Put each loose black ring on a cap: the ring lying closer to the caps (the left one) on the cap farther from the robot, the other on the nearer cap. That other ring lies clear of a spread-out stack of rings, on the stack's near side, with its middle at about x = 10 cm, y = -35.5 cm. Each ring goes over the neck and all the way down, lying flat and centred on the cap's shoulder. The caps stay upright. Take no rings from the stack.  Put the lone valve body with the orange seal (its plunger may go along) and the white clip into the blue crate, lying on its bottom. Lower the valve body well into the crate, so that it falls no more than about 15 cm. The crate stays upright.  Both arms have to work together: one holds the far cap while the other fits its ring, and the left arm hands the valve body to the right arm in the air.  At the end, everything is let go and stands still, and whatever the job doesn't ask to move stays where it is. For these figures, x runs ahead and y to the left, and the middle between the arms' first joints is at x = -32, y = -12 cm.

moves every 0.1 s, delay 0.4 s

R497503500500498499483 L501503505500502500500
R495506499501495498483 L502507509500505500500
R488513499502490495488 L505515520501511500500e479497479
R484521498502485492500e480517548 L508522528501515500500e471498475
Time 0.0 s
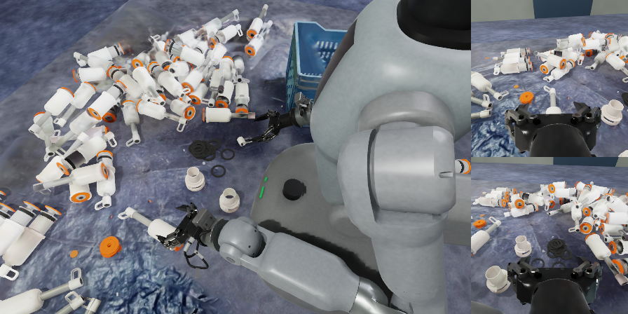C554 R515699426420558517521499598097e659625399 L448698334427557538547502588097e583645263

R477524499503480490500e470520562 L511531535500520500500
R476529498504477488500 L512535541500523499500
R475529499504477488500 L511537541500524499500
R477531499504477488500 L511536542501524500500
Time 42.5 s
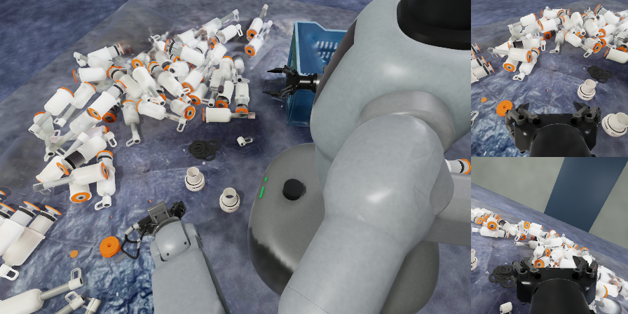C554 R526677466406523525515461591078e666610416 L442696342461572558583500556096e501590229

R485550492497492477500
R489551494496493476500
R495553497495494475500
R497553501495496476500
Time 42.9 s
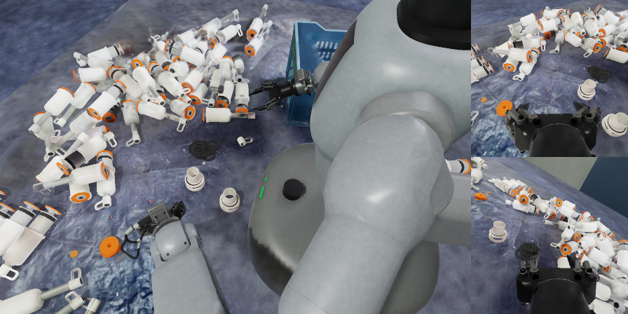C554 R514697458415553507484463591063e656615435 L442696342461572558583500556096e501590229

R501552503496498477500
R503549503496498478500
R504541503496499482500
R504534503497500485500
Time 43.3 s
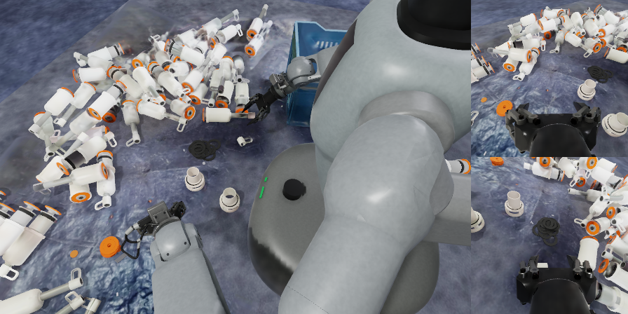C554 R510718457439579495465479591063e639622450 L442696342461572558583500556096e501590229

R504525499497500490500
R502515499498500494500
R503509499499500497500
R500503498
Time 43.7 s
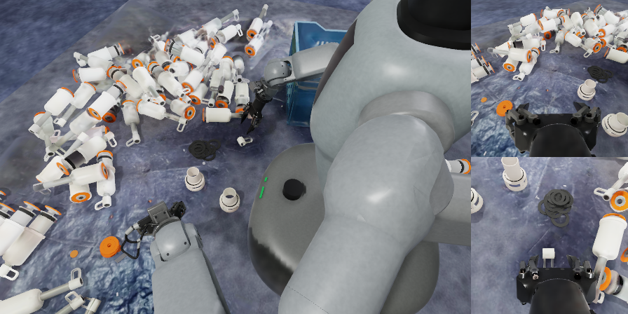C554 R511736459464593490459495591063e621630457 L442696342461572558583500556096e501590229

R500501498
R500501498
R500501498
R500501498
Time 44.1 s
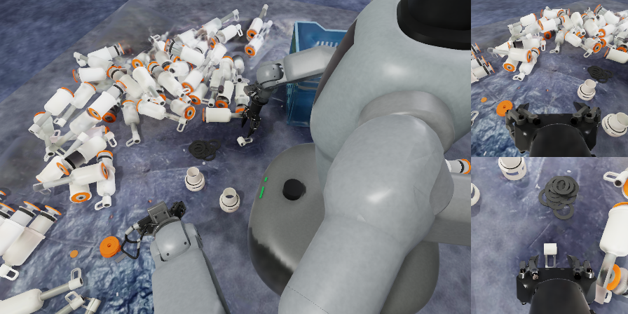C554 R511741459472595488459500591063e614632458 L442696342461572558583500556096e501590229

R500501498
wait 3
R498505498
R496510497
R491519494500499500500
R489527493
R491527493
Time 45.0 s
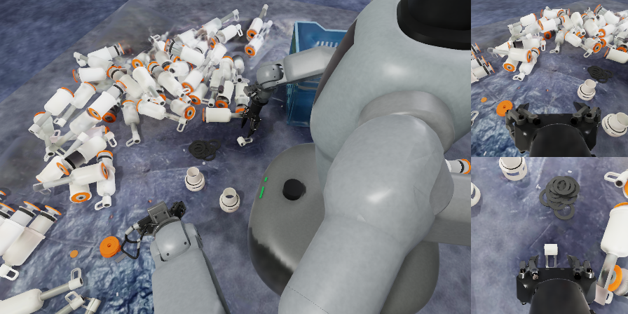C554 R511742459472595487459500591063e614633458 L442696342461572558583500556096e501590229

R494524495
R495515498
R497508498
R497503500500499500460
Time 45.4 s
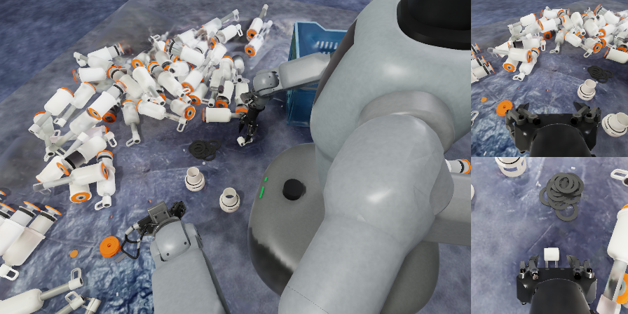C554 R508750457472595487458500591063e609637455 L442696342461572558583500556096e501590229

R498500501500499500460
R499499501500500500467
R499499501500500500485
R499499501500500500486
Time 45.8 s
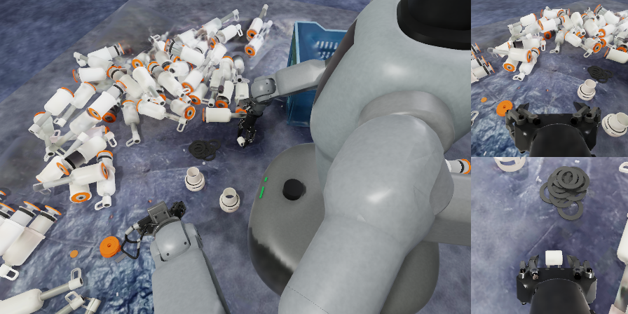C554 R507756456472595487458500591058e606640453 L442696342461572558583500556096e501590229

R499499501500500500486
R499493501
R499486500
R499469504501502502490
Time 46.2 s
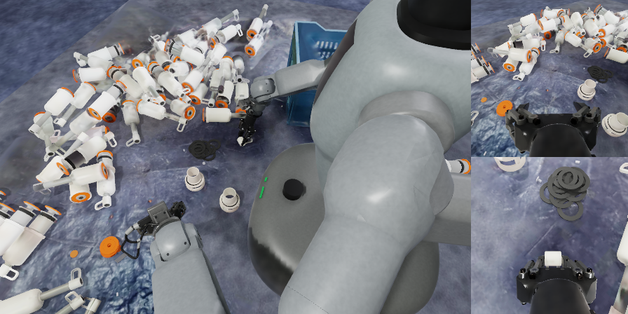C554 R506756456472595487457500590034e606640453 L442696342461572558583500556096e501590229

R499456507502504504490
R496448518505510511490
R494445524507515517490
R497450525507517518490
R494452525507518518490
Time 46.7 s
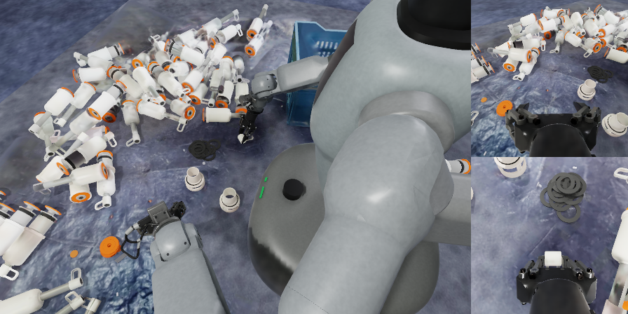C554 R507748456471595488460500592034e610638454 L442696342461572558583500556096e501590229

R496455523507518518490
R497456522506518519490e531502464
R500458522506519519490e527502463
R503459523506519517490
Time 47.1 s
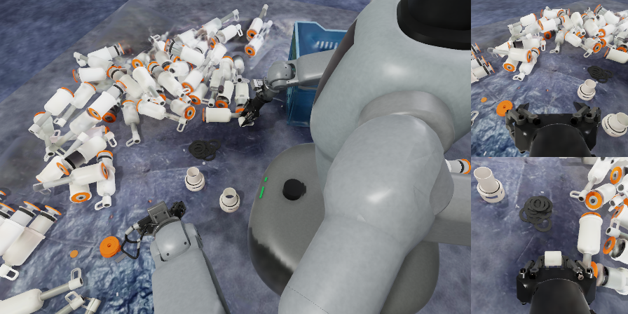C554 R506729466451587506482483597034e628634447 L442696342461572558583500556096e501590229

R506460521505519517490
R508460524505519518490
R513462525504520517490
R516462526504520517490
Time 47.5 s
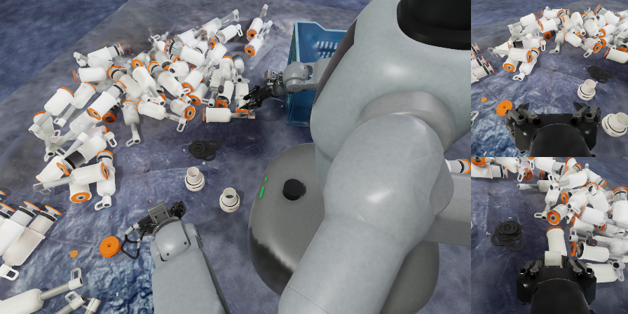C554 R506712476435570530514472595034e640636432 L442696342461572558583500556096e501590229

R520461527504520517490
R525462528503521516490
R532462531502521516490e503499477
R538462532501521516490e506496486
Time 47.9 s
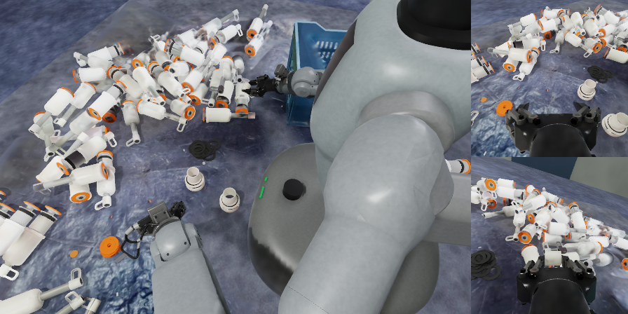C554 R510695487431549554547473584034e644639414 L442696342461572558583500556096e501590229

R544465532500519513490
R547467531499518512490
R554471531498517510490e515486496
R557475530496515509490e522480505
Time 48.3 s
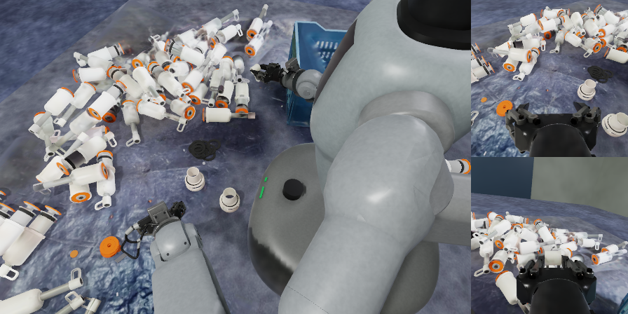C554 R522680499442531575575485564034e644640400 L442696342461572558583500556096e501590229

R556478528496511506490
R558479527496511505490
R562485525494510505490e524472499
R563488524493510505490e527468504
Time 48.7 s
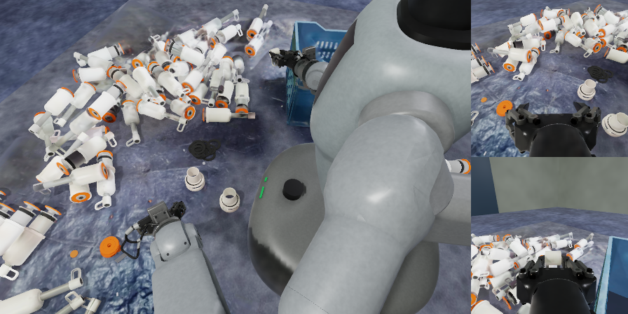C554 R542669511458526587590501543034e648637395 L442696342461572558583500556096e501590229

R561496526491510502490
R559504526488510503490
R556519525483510502490e509487513
R551531524480511501490e507491524
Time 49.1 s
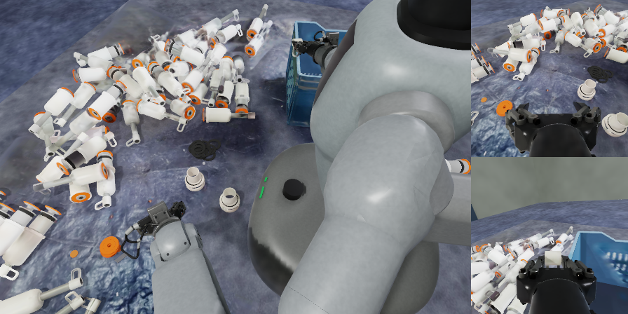C554 R567665521470532590595513527034e656628394 L442696342461572558583500556096e501590229

R537540521479509500490
R528549518478508501490
R519555515477507500490
R514559513477507499490e492497555
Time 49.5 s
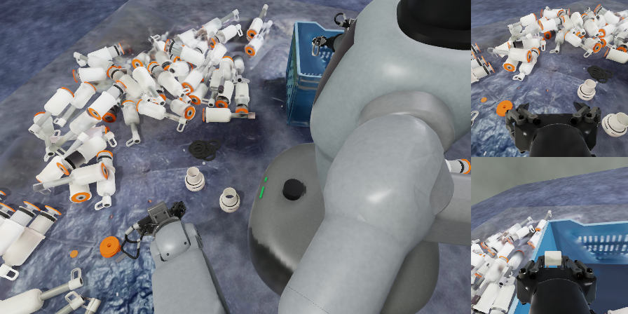C554 R590672529481552583597522509034e661622397 L442696342461572558583500556096e501590229

R507556511479505500490e492490558
R507554510480503498490
R506544508483503498490
R505534507487503499490e488488542
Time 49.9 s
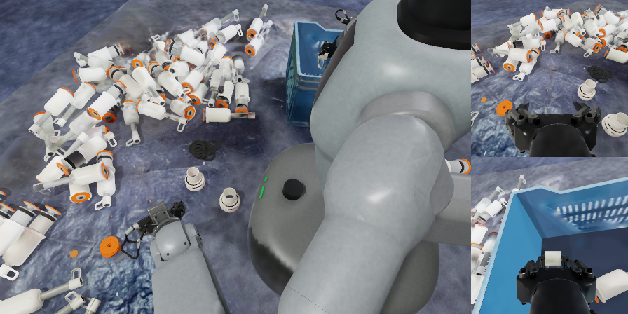C554 R600695534488578562597524489034e658624412 L442696342461572558583500556096e501590229

R504523505492502499490e496480534
R506514505495500498490
R502506502
Re500494506
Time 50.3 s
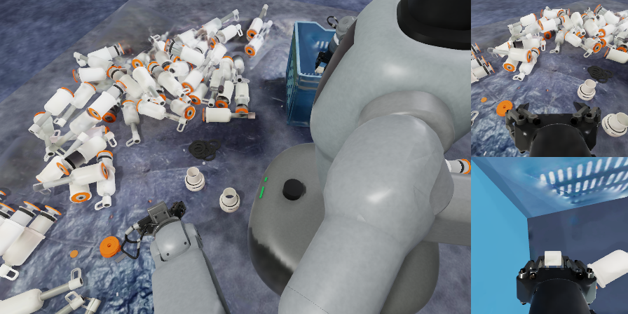C554 R602715536491592539595519477034e653622431 L442696342461572558583500556096e501590229

R498499501e501495504
hold
hold
hold
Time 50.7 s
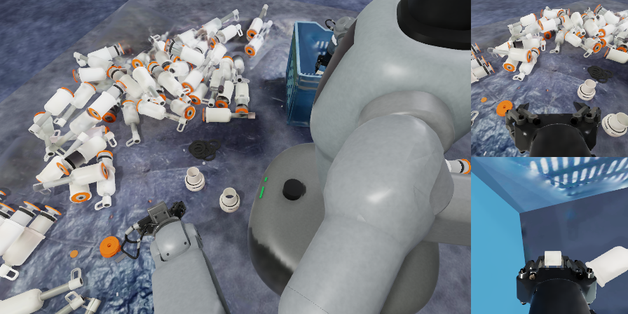C554 R604721537492594533595517475034e652618439 L442696342461572558583500556096e501590229

R500505501
R501512502499501500490
R502527502496501500490e489495520
R502539504495501500490e482495528
R508545506494501498490
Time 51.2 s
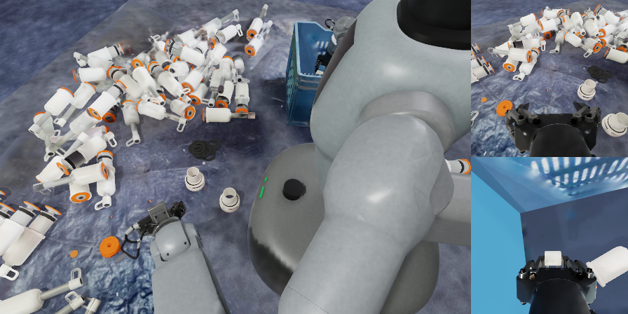C554 R603721537492594533595517475034e651617441 L442696342461572558583500556096e501590229

R507547504493502499490
R508539503495502499490
R508531502496501499490e476505518
R506522501497501499490e482499516
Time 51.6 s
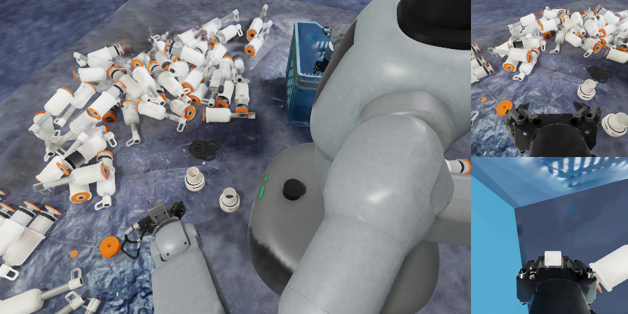C554 R603733538491596528595516473034e646617447 L442696342461572558583500556096e501590229

R507515503
R503512502
R501510501
R500507499499500500524e495497506
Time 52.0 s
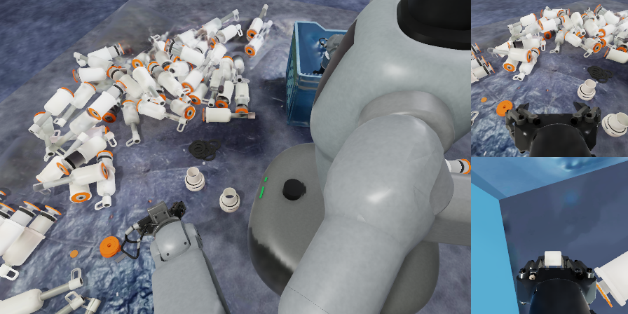C554 R605748539491597521594515470034e636622454 L442696342461572558583500556096e501590229

R500503498499500500524e498493507
R502499501501499499519
R500499501501500500505
hold
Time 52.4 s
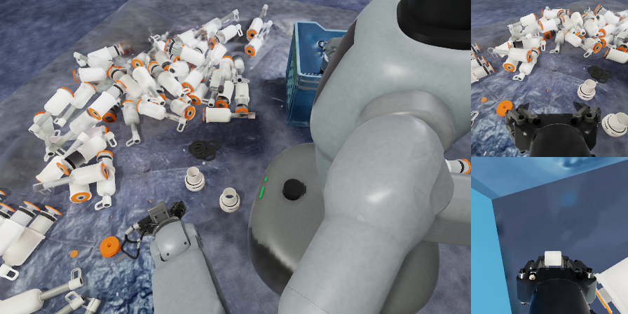C554 R606752540492598520594514470036e632623456 L442696342461572558583500556096e501590229

R497500500
R498500500
R498500500
hold
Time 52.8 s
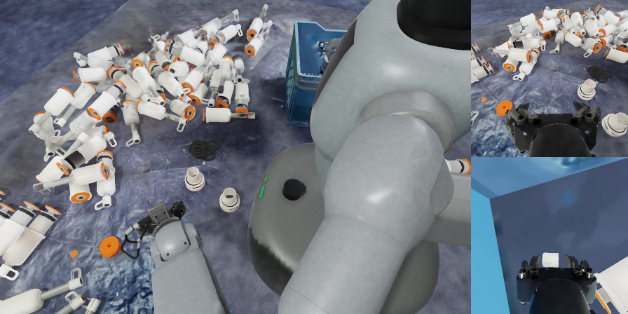C554 R607753540493598521594513470056e632621458 L442696342461572558583500556096e501590229

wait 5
R499494498
R500489497
R502476497
R501465497e525465505
R499457498502499499500e527457506
R498454499504498498500
R495449498505498499500
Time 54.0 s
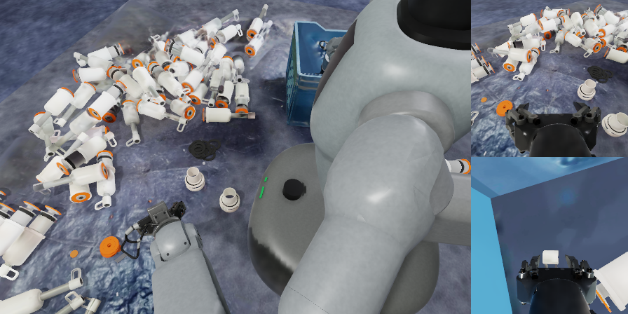C554 R607750538493598520594513469056e635618457 L442696342461572558583500556096e501590229

R494444498506499499500
R493441499507499499500
R492441498506500499500
R496442498506500499500
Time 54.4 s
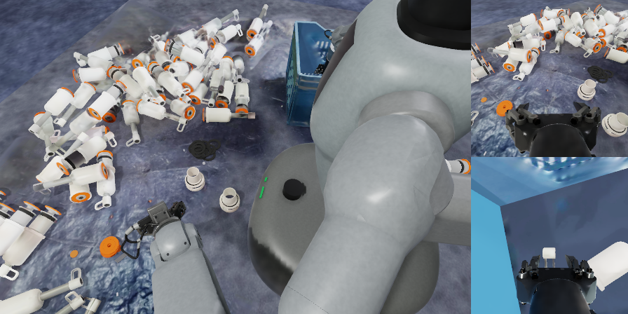C554 R609734537495597523594513468056e646604457 L442696342461572558583500556096e501590229

R495442499507500500500
R498446498507501499500
R498448497506500499500
R498457497505500499500
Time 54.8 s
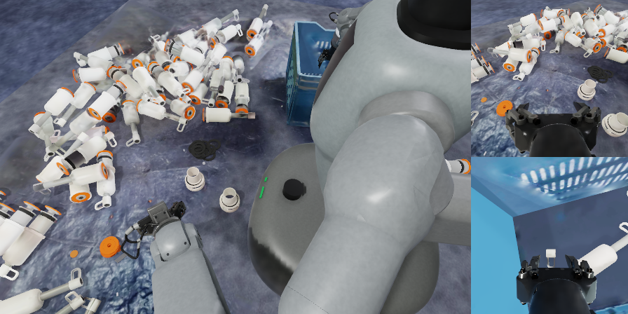C554 R609711536498595531594512469056e656591451 L442696342461572558583500556096e501590229

R499465498504500500500e509499484
R499477499e506502489
R500485500502501500500
R499493500
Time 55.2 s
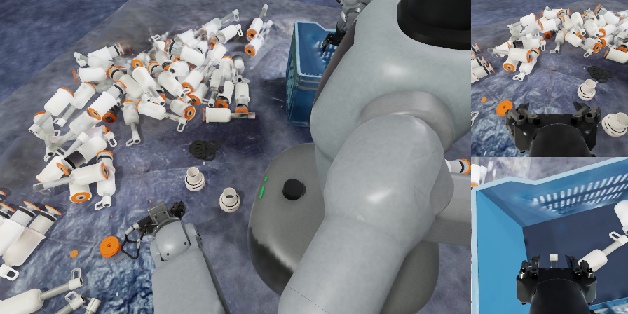C554 R608690535500592539594513470056e663586443 L442696342461572558583500556096e501590229

R499497499
hold
hold
hold
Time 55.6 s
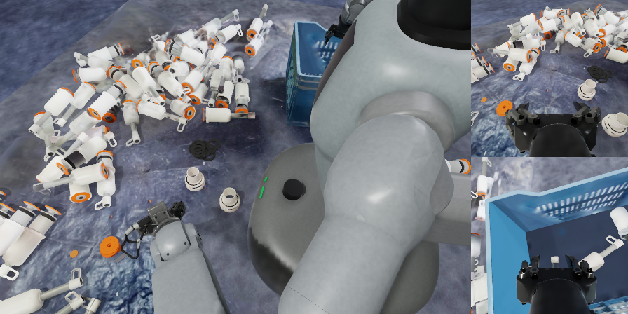C554 R608681535500591542594514470056e665586439 L442696342461572558583500556096e501590229

hold
hold
hold
hold
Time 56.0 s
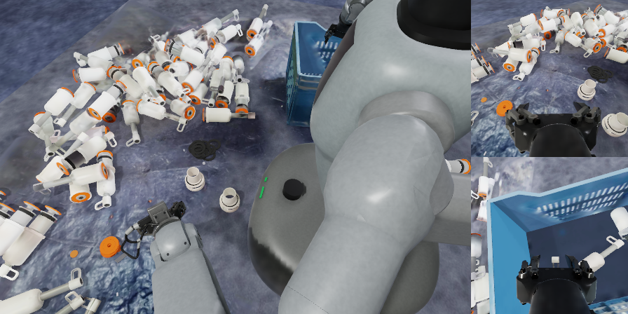C554 R608681535500591543594514470056e666586438 L442696342461572558583500556096e501590229

hold
hold
hold
hold
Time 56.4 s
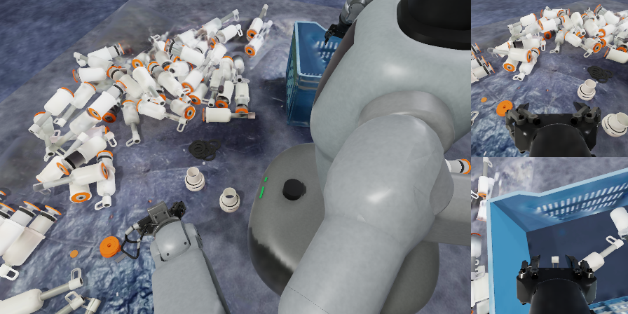C554 R608681534501591542594514470056e666586438 L442696342461572558583500556096e501590229

hold
hold
hold
hold
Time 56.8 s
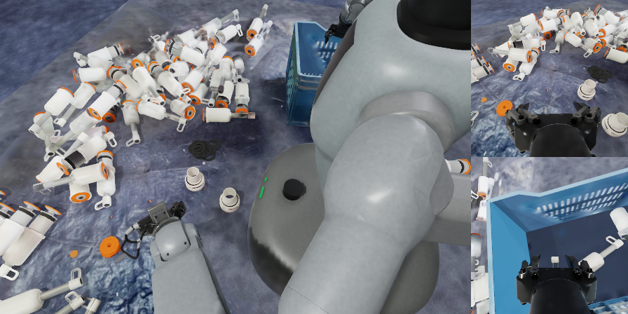C554 R608681534501591543594514470056e666586438 L442696342461572558583500556096e501590229

done
